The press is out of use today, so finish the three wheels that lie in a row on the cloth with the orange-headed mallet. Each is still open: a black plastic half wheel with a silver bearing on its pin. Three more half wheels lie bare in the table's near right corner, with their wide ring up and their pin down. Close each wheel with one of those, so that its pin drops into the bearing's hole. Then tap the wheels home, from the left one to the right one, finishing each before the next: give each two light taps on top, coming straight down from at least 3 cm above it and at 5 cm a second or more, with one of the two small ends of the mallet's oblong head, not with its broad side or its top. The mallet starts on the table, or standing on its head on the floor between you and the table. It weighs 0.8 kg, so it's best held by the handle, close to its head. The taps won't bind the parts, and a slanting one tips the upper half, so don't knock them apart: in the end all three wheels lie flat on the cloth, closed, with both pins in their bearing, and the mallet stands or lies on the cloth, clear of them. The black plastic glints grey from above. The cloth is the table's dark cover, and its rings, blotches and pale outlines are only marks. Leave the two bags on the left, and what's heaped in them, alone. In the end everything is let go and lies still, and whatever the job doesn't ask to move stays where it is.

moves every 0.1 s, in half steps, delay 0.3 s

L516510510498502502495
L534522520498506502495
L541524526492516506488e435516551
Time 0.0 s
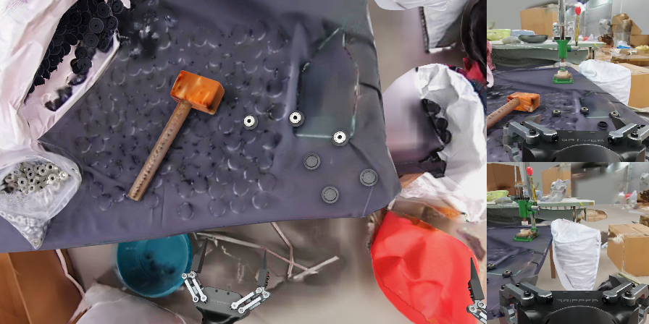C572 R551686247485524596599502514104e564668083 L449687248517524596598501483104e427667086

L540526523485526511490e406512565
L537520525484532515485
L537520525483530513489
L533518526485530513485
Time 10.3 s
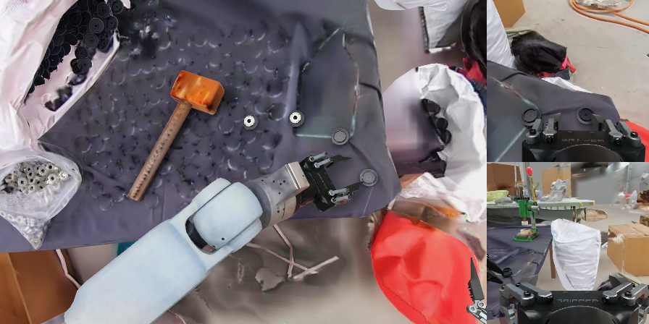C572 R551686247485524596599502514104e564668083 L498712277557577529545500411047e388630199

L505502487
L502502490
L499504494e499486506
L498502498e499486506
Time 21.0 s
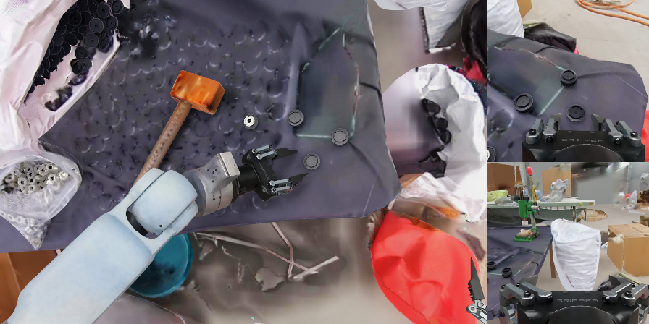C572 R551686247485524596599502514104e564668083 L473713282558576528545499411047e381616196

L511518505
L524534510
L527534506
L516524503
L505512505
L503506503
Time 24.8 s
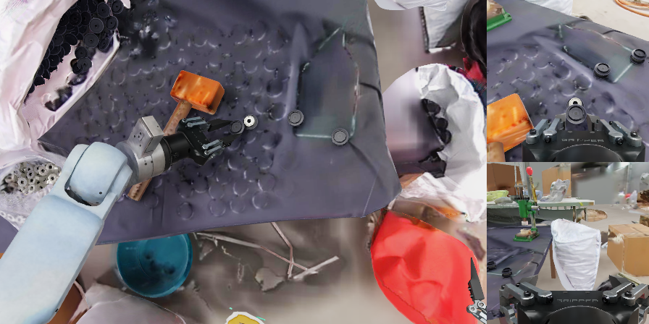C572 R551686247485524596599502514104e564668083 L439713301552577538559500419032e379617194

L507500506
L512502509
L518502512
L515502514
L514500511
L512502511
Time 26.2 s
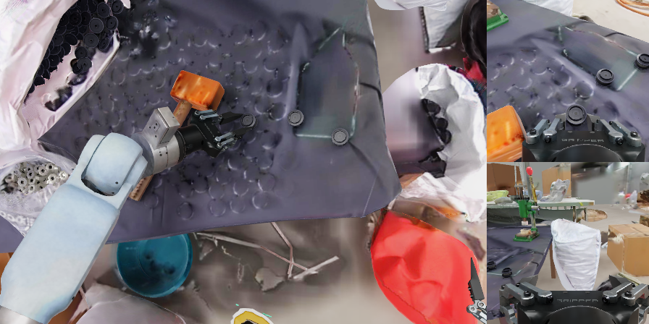C572 R551686247485524596599502514104e564668083 L445715305551577538559500419032e383619198

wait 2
L502500500
L502502500
L500502500500500500516
L500502500500500500516
L500500500500500500512
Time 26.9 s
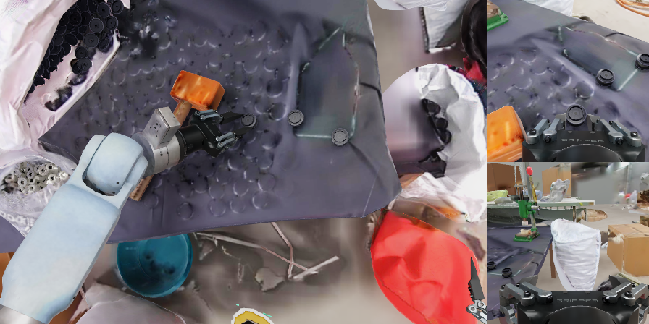C572 R551686247485524596599502514104e564668083 L445716305552577538559500420032e383619198

hold
hold
hold
hold
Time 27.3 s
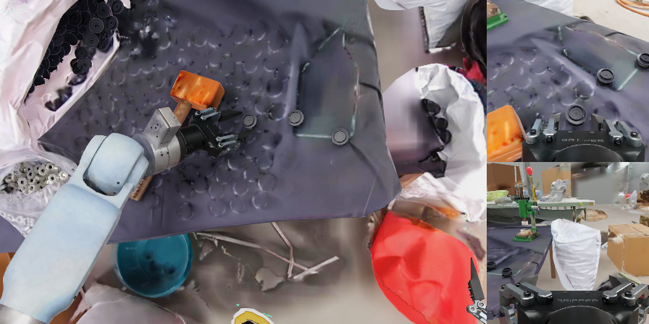C572 R551686247485524596599502514104e564668083 L445716305552577538559500420047e383619198

L491494494
L484486488
L474470486500498500511
L473458484500500500511
L486468491500500498508
L495488497
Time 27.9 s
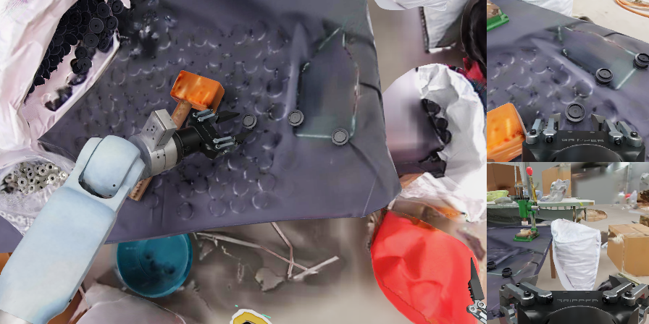C572 R551686247485524596599502514104e564668083 L443714304552577538560499420049e382618196

hold
L497500497
L496500499
L494500499
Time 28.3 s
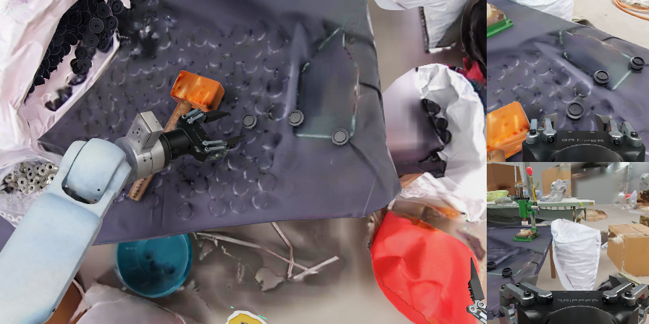C572 R551686247485524596599502514104e564668083 L441709302552576538560499420058e379616194

hold
hold
hold
hold
L479484501496494501500
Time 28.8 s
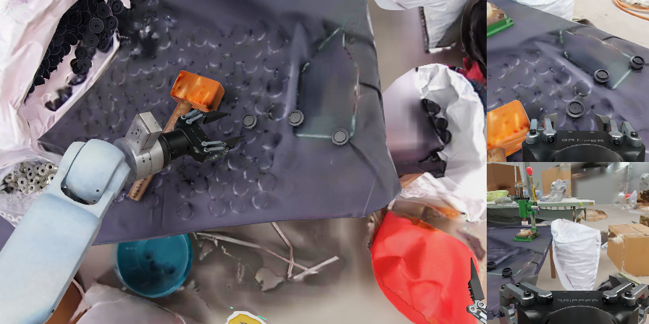C572 R551686247485524596599502514104e564668083 L440709302552576538560499420058e378616193

L457470501490488500500
L439462507490486498492
L431470507490484498492
L427476506490484498494
L454484506494490499500
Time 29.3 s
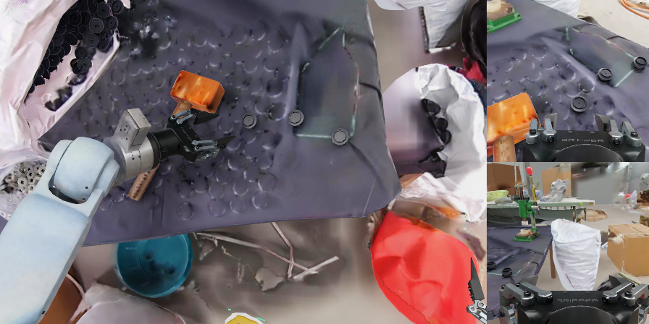C572 R551686247485524596599502514104e564668083 L435706301550578537564495423057e377614192

L451488508494490499494
L444488504490488498494
L433488507490484498500
L448492505492488498500
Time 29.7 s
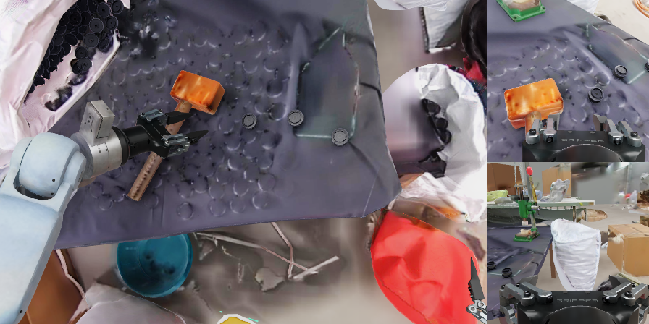C572 R551686247485524596599502514104e564668083 L423702302548580536571489430050e376612190

L460502505494492499500
L468508507494492499500
L474512506494492501500
L479512503496494501500
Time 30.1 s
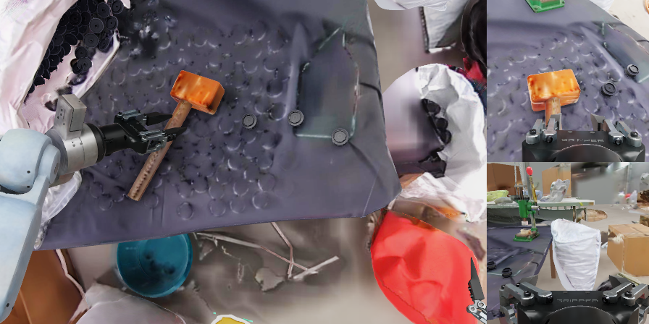C572 R551686247485524596599502514104e564668083 L413700303546581535576484437045e376611191

L483510502496496499500
L485510501
L487510503496496499500e509490514
L489508504e509488514
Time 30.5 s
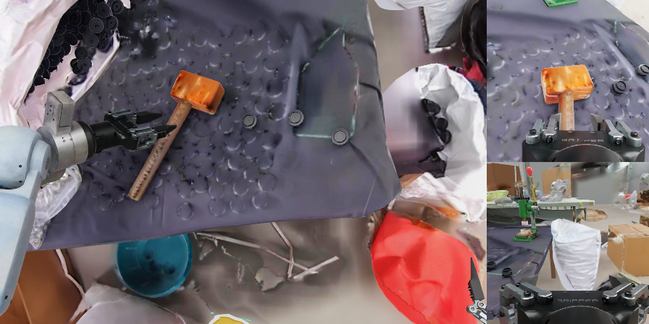C572 R551686247485524596599502514104e564668083 L407702304545582535579482442045e377611192

L485506505498498502500
L489504502
L496504501
hold
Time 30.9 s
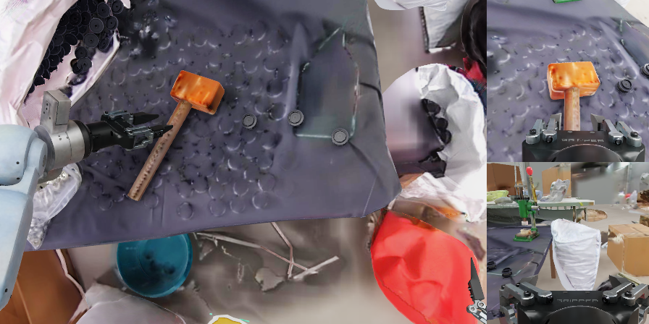C572 R551686247485524596599502514104e564668083 L405703305545583534580480444045e378610194

L504502499
L504502499
L504502499
hold
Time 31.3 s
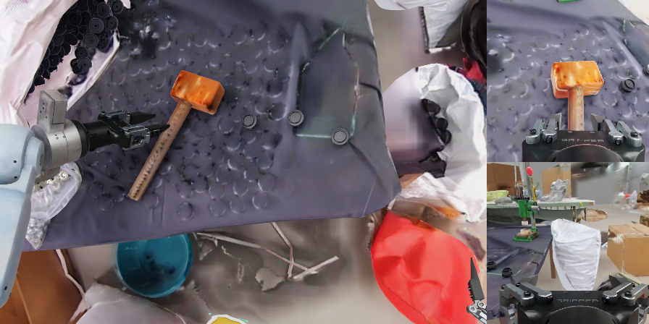C572 R551686247485524596599502514104e564668083 L403704305545583534581479445045e379610195

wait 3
L510520508
L521538517
L526552520
L522552521
L515542518
L509532514
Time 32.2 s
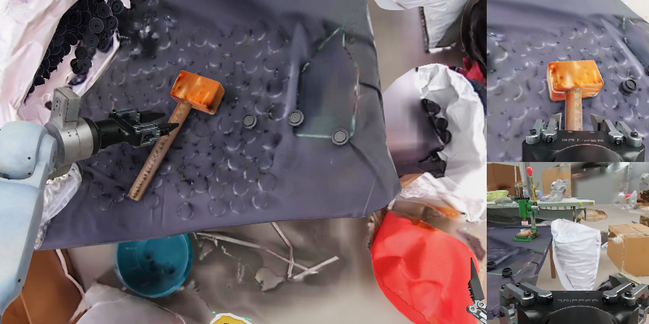C572 R551686247485524596599502514104e564668083 L407709307545583534580479444045e382613198

L502518511
L501510506
L497502503500498500460
L498500502500498500460
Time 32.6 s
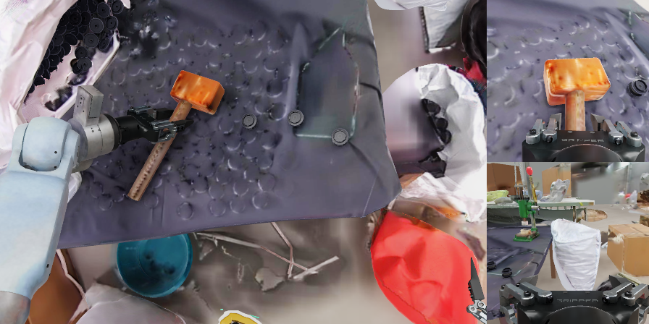C572 R551686247485524596599502514104e564668083 L411716310545583534580479444045e387618202

L498498502500498500467
L500498502500500500473
L500498502500500500473
L500498502500500500473
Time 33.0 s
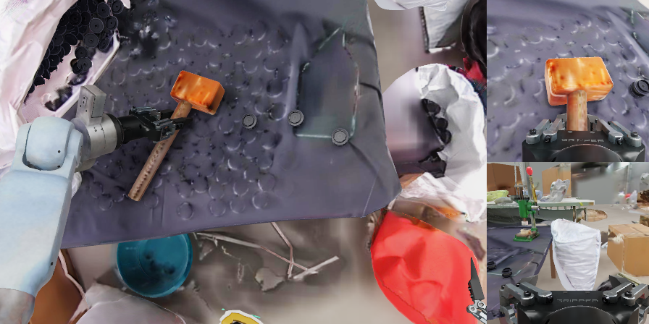C572 R551686247485524596599502514104e564668083 L411717310545583534581479445028e388618203

L500486500502500502490
L500474500505502505490
L504464501514508511490
L506458508522512519490
